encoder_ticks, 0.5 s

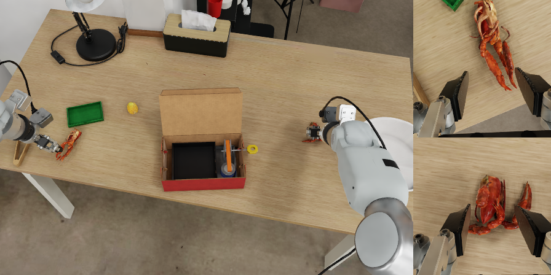R joints 43 69 -129 48 146 -27 -5, 793 -302 39, 53 5 -85, 10 -99 0, 49. L joints 121 60 -22 -57 -120 23 45, 609 490 62, 22 -9 -97, -38 -92 0, 49. Camera 170 -43 1049, 48 7 -88, 15 -99 0
2540,2832,580,2591,3709,1745,1987,49,3428,2731,1795,1395,687,2313,2558,49

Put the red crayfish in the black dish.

2497,2848,585,2531,3711,1736,1971,50,3428,2731,1795,1395,686,2313,2558,50
